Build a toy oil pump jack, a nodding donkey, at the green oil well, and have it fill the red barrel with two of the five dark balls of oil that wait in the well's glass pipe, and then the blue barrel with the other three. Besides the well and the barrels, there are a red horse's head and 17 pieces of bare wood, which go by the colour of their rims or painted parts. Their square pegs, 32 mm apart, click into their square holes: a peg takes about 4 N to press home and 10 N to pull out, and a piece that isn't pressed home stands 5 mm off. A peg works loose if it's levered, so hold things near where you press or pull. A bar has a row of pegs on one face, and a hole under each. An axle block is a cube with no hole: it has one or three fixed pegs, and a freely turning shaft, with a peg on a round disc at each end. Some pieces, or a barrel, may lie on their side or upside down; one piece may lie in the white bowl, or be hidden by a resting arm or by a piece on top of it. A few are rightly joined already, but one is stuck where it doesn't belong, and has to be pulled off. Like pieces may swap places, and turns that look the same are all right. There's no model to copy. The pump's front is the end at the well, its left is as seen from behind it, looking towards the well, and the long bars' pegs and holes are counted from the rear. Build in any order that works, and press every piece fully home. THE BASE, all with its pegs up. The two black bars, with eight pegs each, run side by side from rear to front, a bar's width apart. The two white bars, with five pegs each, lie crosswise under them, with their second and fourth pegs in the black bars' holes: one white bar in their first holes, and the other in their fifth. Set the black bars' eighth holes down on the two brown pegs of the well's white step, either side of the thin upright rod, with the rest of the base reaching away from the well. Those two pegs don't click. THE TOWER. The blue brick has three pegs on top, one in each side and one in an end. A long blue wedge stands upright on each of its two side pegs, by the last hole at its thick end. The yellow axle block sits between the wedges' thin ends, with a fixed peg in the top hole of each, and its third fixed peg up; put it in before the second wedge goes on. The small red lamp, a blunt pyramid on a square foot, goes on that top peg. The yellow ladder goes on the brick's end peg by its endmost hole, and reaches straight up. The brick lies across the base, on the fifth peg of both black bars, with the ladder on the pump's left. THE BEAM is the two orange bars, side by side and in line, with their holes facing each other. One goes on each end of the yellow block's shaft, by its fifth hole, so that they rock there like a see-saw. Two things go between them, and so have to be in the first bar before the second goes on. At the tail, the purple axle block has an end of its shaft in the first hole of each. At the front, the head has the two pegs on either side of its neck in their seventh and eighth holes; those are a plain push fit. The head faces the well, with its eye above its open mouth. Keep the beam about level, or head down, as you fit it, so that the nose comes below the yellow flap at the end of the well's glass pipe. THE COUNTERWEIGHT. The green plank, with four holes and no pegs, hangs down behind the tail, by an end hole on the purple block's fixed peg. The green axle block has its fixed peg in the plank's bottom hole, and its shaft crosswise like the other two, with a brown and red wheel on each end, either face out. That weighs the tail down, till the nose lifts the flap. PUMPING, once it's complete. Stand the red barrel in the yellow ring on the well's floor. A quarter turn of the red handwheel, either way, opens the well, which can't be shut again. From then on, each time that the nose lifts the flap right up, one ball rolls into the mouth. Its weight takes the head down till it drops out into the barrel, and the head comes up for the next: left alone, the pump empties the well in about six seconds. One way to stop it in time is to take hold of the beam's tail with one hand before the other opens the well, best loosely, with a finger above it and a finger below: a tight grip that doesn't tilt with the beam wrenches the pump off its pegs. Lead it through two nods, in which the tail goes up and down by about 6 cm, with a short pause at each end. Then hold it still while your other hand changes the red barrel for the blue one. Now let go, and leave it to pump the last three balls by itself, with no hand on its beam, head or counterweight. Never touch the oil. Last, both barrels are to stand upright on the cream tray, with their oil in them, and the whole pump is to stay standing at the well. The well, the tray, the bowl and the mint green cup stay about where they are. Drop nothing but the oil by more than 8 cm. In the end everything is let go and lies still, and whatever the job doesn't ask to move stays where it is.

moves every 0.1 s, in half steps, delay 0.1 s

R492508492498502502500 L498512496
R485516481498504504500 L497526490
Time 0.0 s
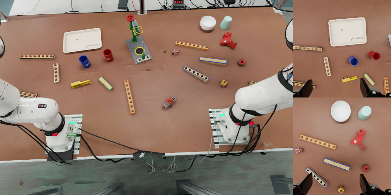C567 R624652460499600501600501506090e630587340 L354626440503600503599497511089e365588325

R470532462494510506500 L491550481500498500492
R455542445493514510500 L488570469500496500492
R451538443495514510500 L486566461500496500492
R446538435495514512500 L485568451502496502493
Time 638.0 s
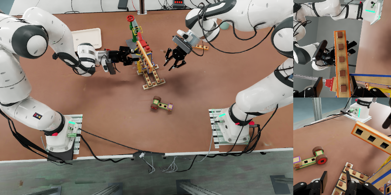C567 R528711385440562449430491571040e617590344 L487699400600493498507599486057e389601347

R539548418527476482500 L510496436496520498500
R541552418527476482500 L505502448496518498500
R541552420525476481500 L500506458496516500500
R541554420525474481500 L496506470496512500500
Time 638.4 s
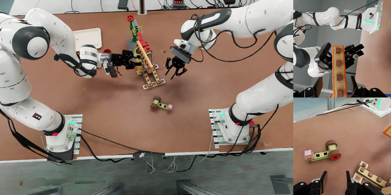C567 R531719374453571448421491561040e616589340 L490699392599492490506599485057e390601347

R541554422525472481500 L493502480498510500500
R540552426523474481500 L493496486498508498500
R533534448519482487500 L493494488498508498500
R533530456517486487500 L493494490498508498500
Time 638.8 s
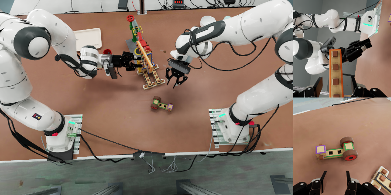C567 R534727363466578448412494548040e614589338 L491700390599492489506599484057e391602347

R530528464515488489500 L493494490498506498500
R530528464515488489500 L492496496
R526526465515490489500 L492496500
R524524469513492489500 L492498502
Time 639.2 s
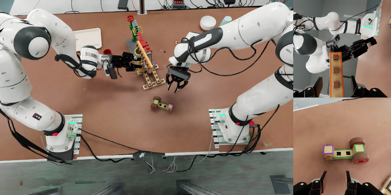C567 R537731357474582449408496540040e613589337 L491700389599492486506599484057e391602347

R521520475511494491500 L496498504
R519518481510496493500
R519518483510496493500
R519520483508496492500
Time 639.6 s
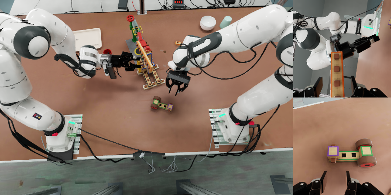C567 R538733354478584450407497535040e613589336 L490700389599491486506598483057e390602348

R517520481508496492500
R515518483508498492500
R513516487508500494500
R513514491506500496500
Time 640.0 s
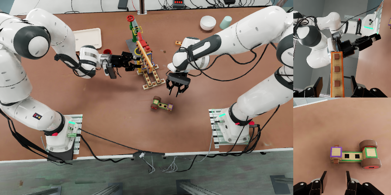C567 R539734352482585450406499533040e612589336 L490700389599491486506598483057e390602348

R512512495506502496500
R512512497506502496500
R512512497506502496500
R512512497506502496500
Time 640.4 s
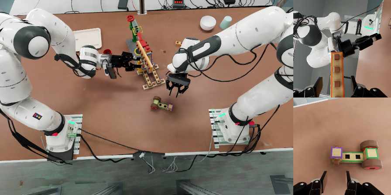C567 R539735352482585451405499533040e612588336 L490700389599491486506598483057e390602348

R510508495
R508504496
R504500498
R502496502
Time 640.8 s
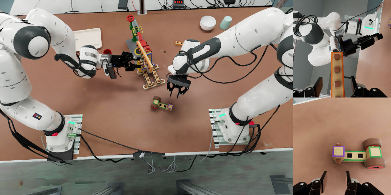C567 R540737351483586452406500533040e612588335 L490699389599491486506598483057e390602348

R502496502
R502494502
R502494502
R502494502
R502494502
R502494502
R502496502
R502496500
hold
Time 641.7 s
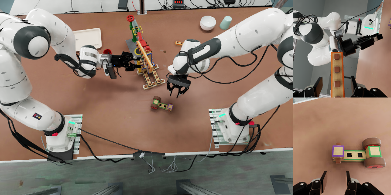C567 R540736351483587453406499533040e612588335 L490699389599491486506598483057e390602348

hold
hold
hold
hold
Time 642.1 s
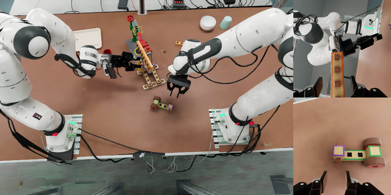C567 R540736351483587453406499533040e612588334 L490699389599491486506598483057e390602348

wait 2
R498504496
R496510494
R493524488
R489538481
R483548479500498500500
R479554477
R477554479
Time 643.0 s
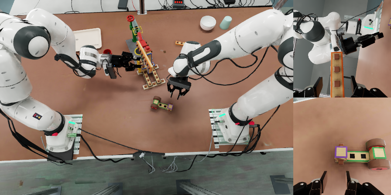C567 R541738349484587454405500532040e612588335 L490700389599491486506598483057e390602348

R477552483
R479548485
R479544487
R479538489
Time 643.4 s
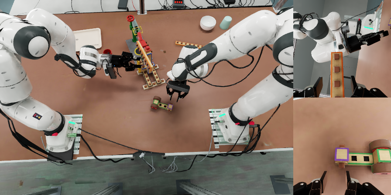C567 R541743347486588454405501531040e609590338 L490700389599491486506598483057e390602348

R477536489
R477534491
R477532491
R477530491498504504500
